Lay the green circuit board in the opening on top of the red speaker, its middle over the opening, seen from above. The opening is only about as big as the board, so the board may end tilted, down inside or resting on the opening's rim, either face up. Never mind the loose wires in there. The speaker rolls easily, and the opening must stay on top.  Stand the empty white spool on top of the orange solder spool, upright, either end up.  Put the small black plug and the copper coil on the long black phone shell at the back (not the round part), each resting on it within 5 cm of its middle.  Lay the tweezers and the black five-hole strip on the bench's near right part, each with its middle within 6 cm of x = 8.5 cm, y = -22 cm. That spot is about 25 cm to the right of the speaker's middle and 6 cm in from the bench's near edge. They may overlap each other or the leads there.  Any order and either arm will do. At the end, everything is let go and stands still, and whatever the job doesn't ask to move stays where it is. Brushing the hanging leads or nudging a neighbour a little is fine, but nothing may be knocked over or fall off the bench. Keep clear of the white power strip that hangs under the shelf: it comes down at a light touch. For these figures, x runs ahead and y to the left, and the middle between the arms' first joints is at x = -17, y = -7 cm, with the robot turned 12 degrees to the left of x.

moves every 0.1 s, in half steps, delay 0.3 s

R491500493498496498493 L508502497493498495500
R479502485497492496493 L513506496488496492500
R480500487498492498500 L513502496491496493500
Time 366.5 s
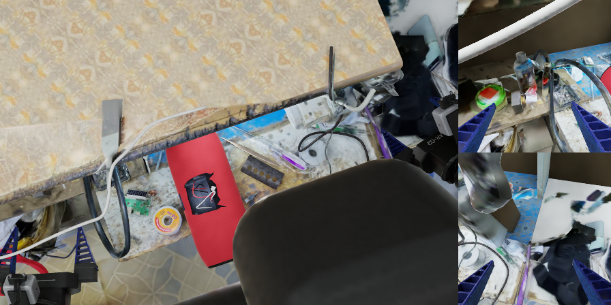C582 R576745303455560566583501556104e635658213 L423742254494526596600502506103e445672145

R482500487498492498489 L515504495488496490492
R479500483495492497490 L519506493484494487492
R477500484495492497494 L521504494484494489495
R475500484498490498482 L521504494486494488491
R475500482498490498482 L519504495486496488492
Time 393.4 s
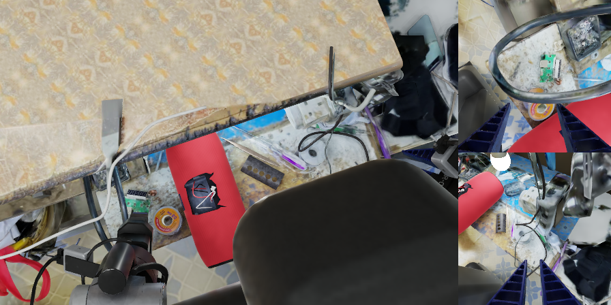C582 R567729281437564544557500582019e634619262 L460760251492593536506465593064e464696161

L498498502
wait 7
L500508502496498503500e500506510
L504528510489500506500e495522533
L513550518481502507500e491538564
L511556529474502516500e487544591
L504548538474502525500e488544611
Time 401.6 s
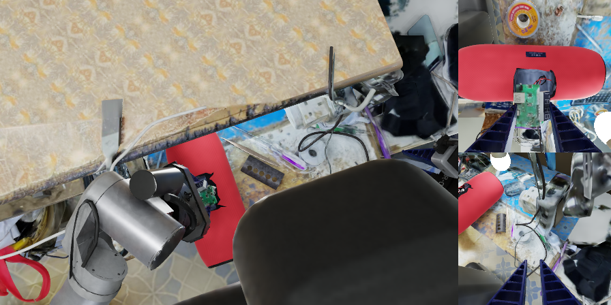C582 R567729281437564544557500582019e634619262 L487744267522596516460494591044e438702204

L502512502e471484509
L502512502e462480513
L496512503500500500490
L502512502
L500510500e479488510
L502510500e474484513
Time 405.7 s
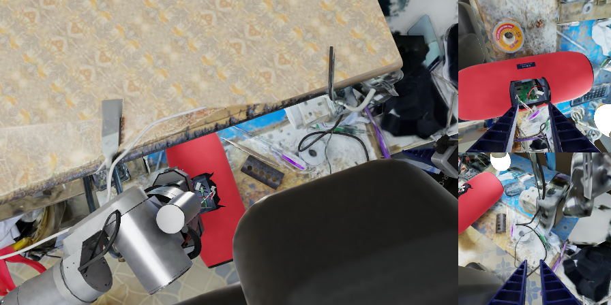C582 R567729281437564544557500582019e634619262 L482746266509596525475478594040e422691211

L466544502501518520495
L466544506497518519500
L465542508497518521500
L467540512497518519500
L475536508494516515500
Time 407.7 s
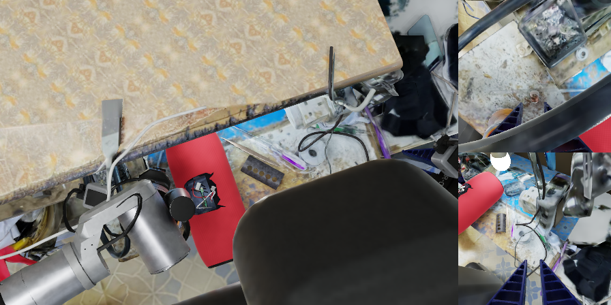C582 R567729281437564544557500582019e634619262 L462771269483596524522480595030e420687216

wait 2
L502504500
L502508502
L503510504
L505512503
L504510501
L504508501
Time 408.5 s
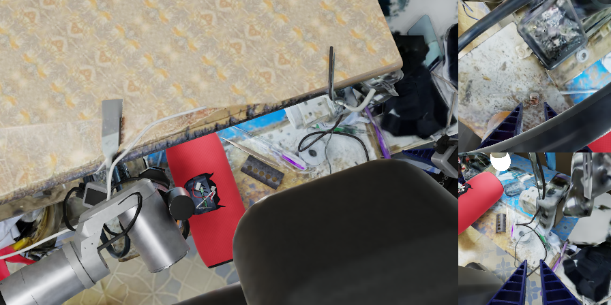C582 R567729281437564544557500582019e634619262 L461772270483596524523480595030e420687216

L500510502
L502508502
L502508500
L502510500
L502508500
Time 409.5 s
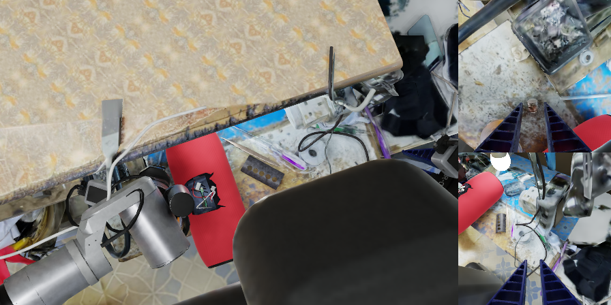C582 R567729281437564544557500582019e634619262 L461776271483596524523480595030e421688216

hold
L500498500
hold
L500498500500500500470
L500498500500500500470
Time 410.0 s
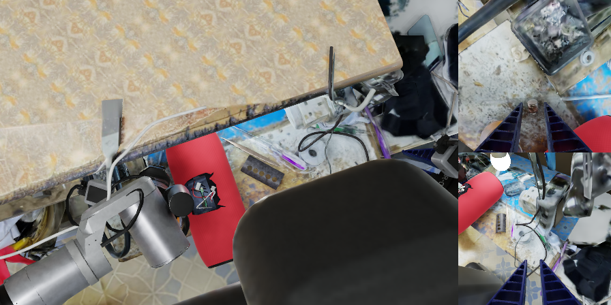C582 R567729281437564544557500582019e634619262 L461776271483596524523480595030e421688216

L500498500500500500484
L500498500500500500488
L502498502500500500488
L502498502500500500489
hold
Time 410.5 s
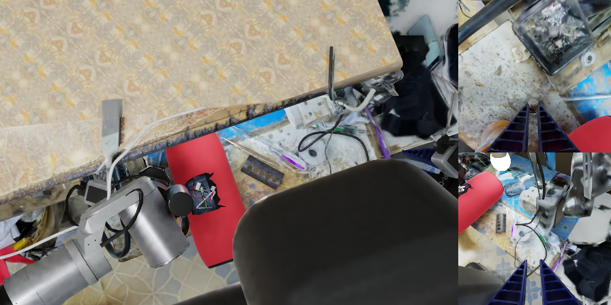C582 R567729281437564544557500582019e634619262 L461776271483596524523480595013e421688216

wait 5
L507482491
L513464484
L518458475501506496490
L521458470501512492490
L522464460498514490490
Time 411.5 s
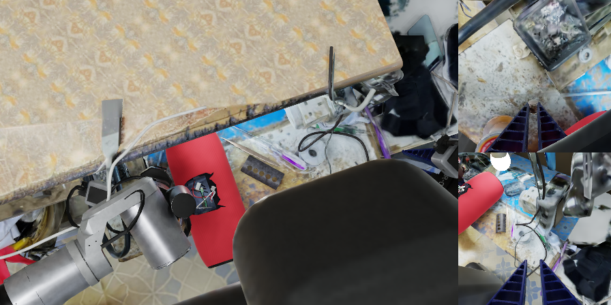C582 R567729281437564544557500582019e634619262 L462772269483596524523481595013e420687216

L524466460496514488490
L532464450493520485490
L538460447493524481490
L541460444491524481490
L540460449491524483490
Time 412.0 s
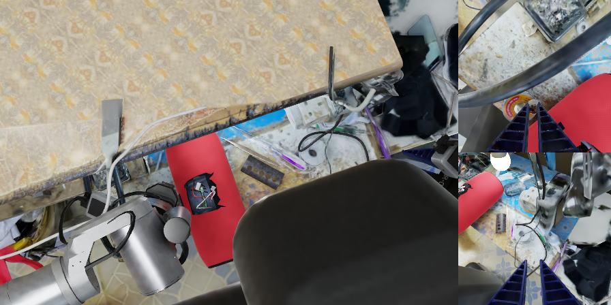C582 R567729281437564544557500582019e634619262 L468763261494597524533480592013e415683212

L544464458489526486490
L543464466490526488490e500496512
L547468476490526491490e511508527
L553472479488526492490
L559476488489528496490
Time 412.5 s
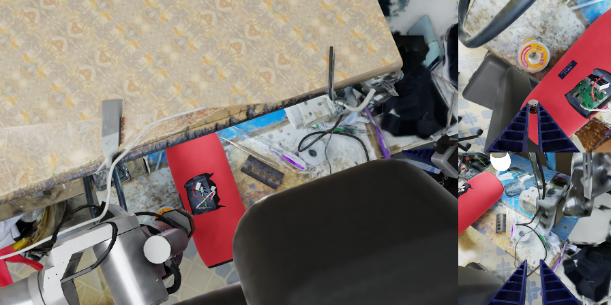C582 R567729281437564544557500582019e634619262 L480752247515598512553482583013e411677213

L560482496490530500490
L563490504492530503490
L561498512495530507490
L558510519500530510490
L551518526504528512490
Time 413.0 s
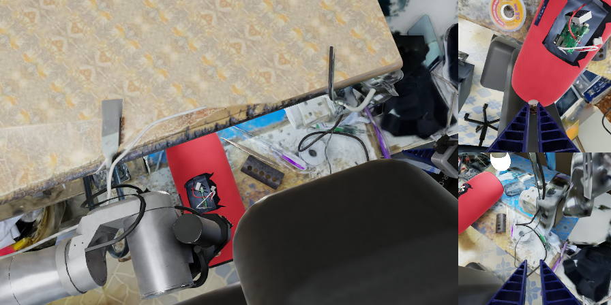C582 R567729281437564544557500582019e634619262 L496747244519598498572488568013e420681227

L541524530504524513490e567490574
L532526535507522515490e563480571
L521530543511522516490
L519530543513520514490
L511530543513518514490
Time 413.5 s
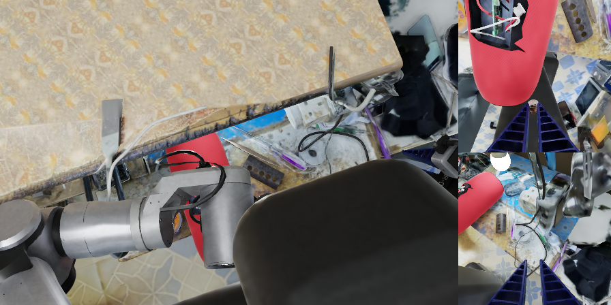C582 R567729281437564544557500582019e634619262 L508750250509599496586494550013e437684244

L506530546514518514490e541476538
L500528549517518515490e537472536
L497526553519520515490
L497526553520520513490
L493524554522518512490
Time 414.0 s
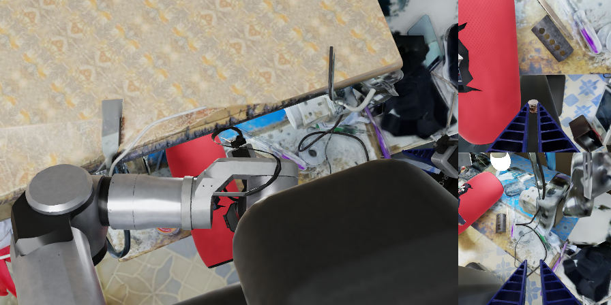C582 R567729281437564544557500582019e634619262 L513757263496599510595501531013e450680255

L493520554524518512490
L493518556524518512490
L491514554524518512490
L491512554526518512490
L491510554526516510490
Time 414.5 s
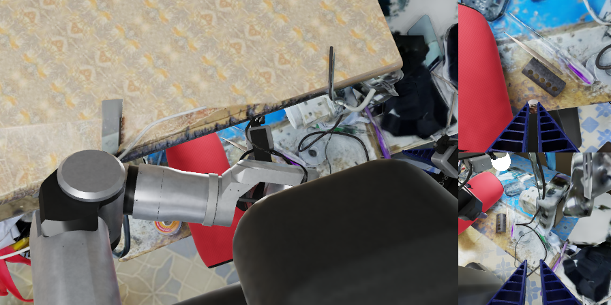C582 R567729281437564544557500582019e634619262 L512762276490595529599505516013e456678258

L493508554526516508490
L491506554528516508490
L491506552528516508490e495526483
L489506557528516508490e488534476
L487510555525512506490
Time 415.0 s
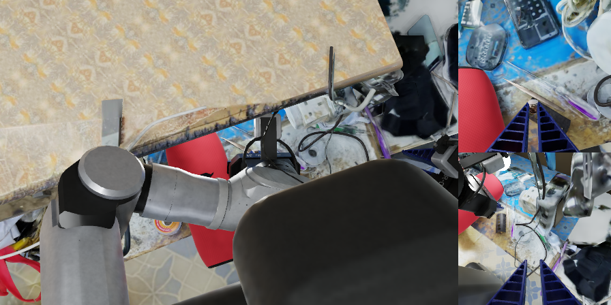C582 R567729281437564544557500582019e634619262 L511764290489584553599511503013e460677259

L486512559527512506490
L486514561527514504490e487530472
L488518559523512502490e484538464
L480522552516504499490
L486514539512502500490
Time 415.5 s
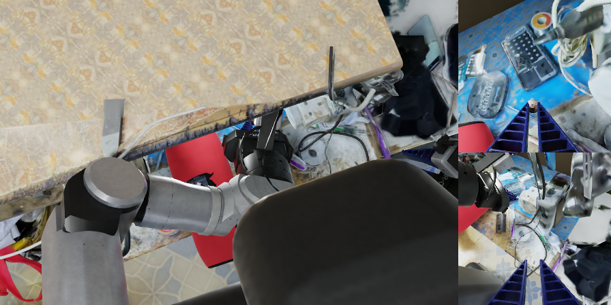C582 R567729281437564544557500582019e634619262 L510764309497564577598517490013e459683255

L491514530508502501490e500524476
L496518525e500528474
L489518520
L491512520
L498510514502500500490
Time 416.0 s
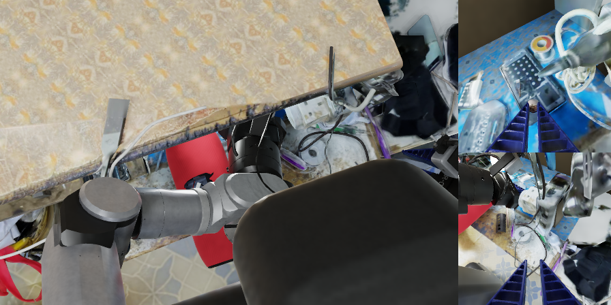C582 R567729281437564544557500582019e634619262 L509768318500556583598518488013e457688250

L498508512e503516483
L497510509e503518481
L497512505
L497510507
L499510506
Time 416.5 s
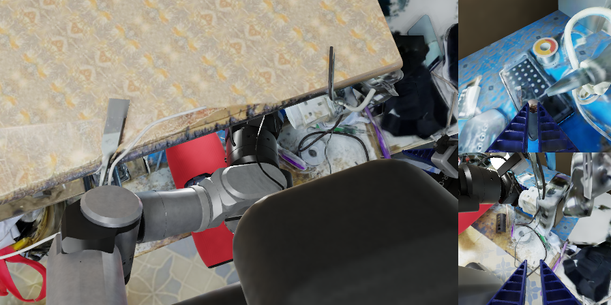C582 R567729281437564544557500582019e634619262 L508770323500555584598519488013e459691248

L497508505
L498504502500500500514
L500502500500500500512
L500502498500500500509
hold
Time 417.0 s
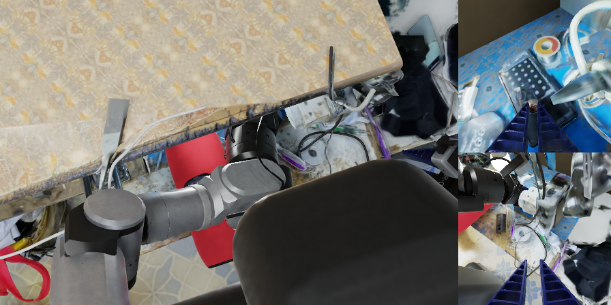C582 R567729281437564544557500582019e634619262 L507771325499555584598519489013e460692247

hold
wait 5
L499490484
L499478468
L510472450498504500500
L516470438496508503500
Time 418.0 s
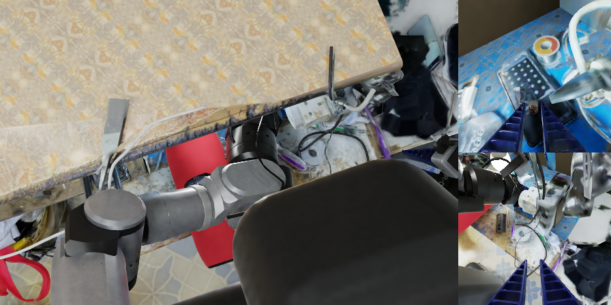C582 R567729281437564544557500582019e634619262 L507771324499555584598519489023e459692246

L524472435490516504507
L528474435484520503507e460494491
L520478464492514501500e474500488
L517490471489516496509
L517496467483526497508
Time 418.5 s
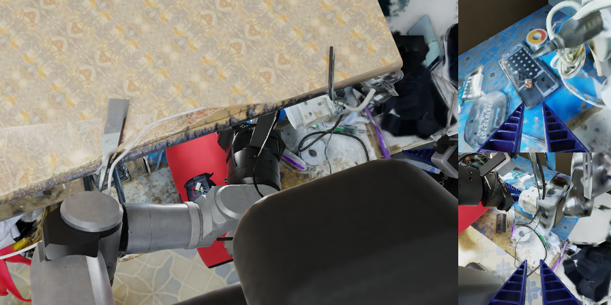C582 R567729281437564544557500582019e634619262 L510764309505560580595521478029e450690246

L519496468483532497513
L525500467483534497509
L524504463486534498515
L528506461488534498511
L537512455491534493511e481492493
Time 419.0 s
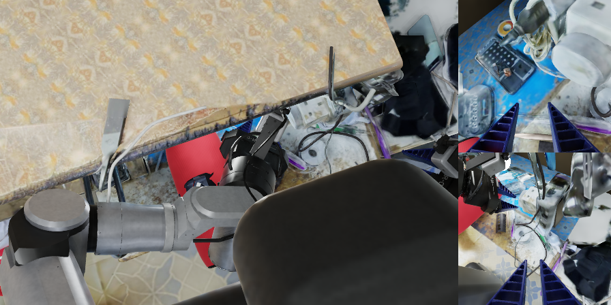C582 R567729281437564544557500582019e634619262 L515764301521569569590515458043e442686246

L540512459496530490506e485506484
L526510471497516494500
L525506482499510494500
L534504484502510489500
L534506482502508489500e502526475
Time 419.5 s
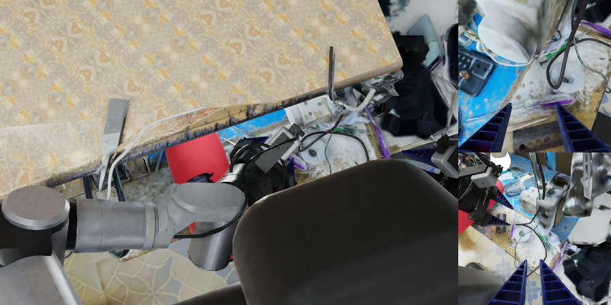C582 R567729281437564544557500582019e634619262 L523766291542573554575506434060e437682246

L526506485501506494500e502524477
L519500493
L515500495501502496500
L515500495
L515500495501502496500
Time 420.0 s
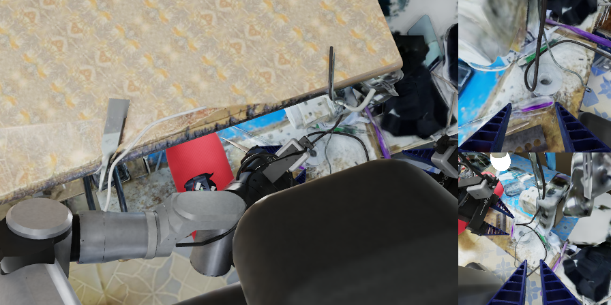C582 R567729281437564544557500582019e634619262 L530767287550569552570502429061e438686243

L514498498
L512500496
L513498496501500496500
L513500496e501514484
L506502499
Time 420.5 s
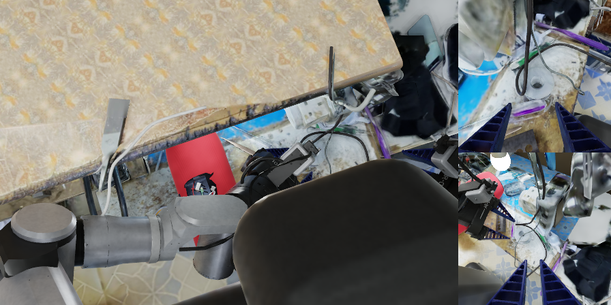C582 R567729281437564544557500582019e634619262 L533768285553567552569501428061e439688241

L504498501
L502498502
hold
hold
hold
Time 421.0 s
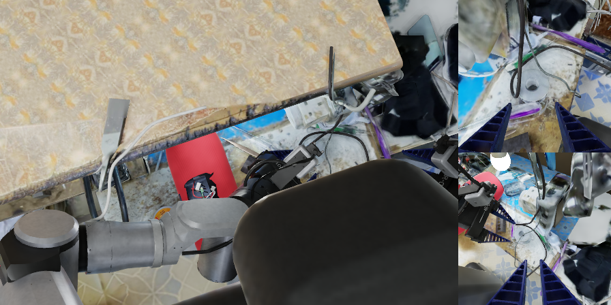C582 R567729281437564544557500582019e634619262 L535768285554566552569501428061e439690239

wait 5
L502502502
L505506505
L505508507
L505508507
L505506507
L505506505
L503506506
L503506506
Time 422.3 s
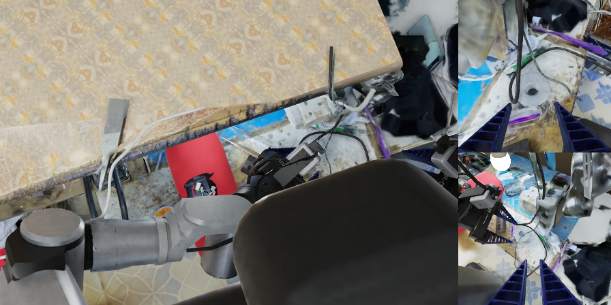C582 R567729281437564544557500582019e634619262 L536769286554566552569501427061e441691240

L505506507
L505508507
L505508507
L503506506
L505506505
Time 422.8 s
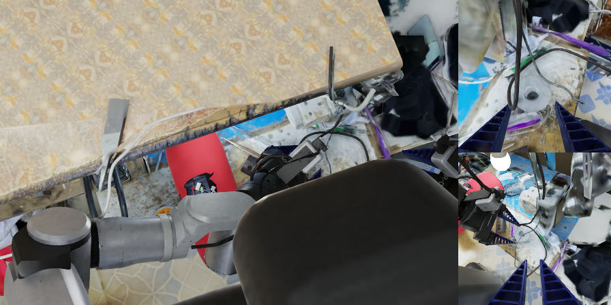C582 R567729281437564544557500582019e634619262 L537771288554566552569501427061e443691240

L505508505
L505508505
L505506507
L505506507
L505506507
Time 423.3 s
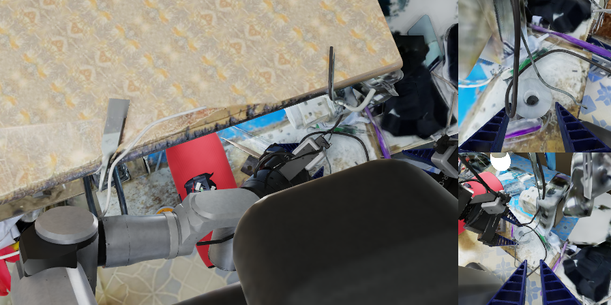C582 R567729281437564544557500582019e634619262 L539773289554566552569501427061e445692241

L503508508
L505508507
L505508505
L503506504
L500506502
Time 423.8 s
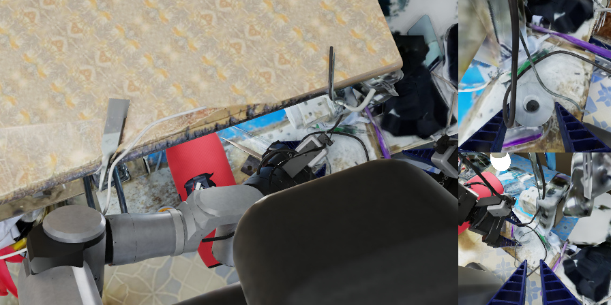C582 R567729281437564544557500582019e634619262 L540775291554566552569501427061e448693241

L500506502
L500508500
L498508500
L498508500
L500504500
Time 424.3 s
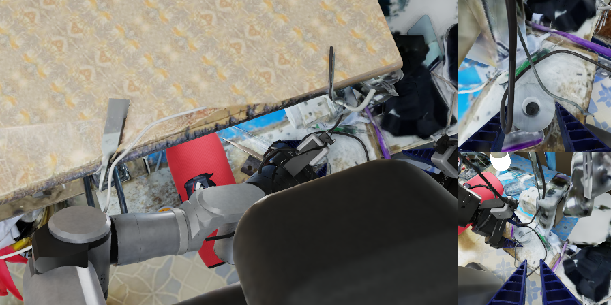C582 R567729281437564544557500582019e634619262 L541776291554566552569501427061e449694241

L500500500
hold
L500498500
hold
hold
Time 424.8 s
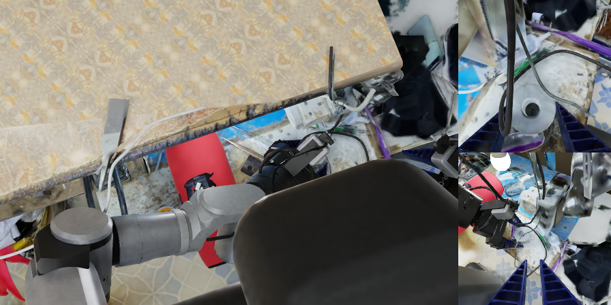C582 R567729281437564544557500582019e634619262 L541777291554566552569500428061e450694240

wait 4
L496500499500500500495
L491500497500500500495
L492500499500500500479
L496500499500500500482
L500500498500500500490
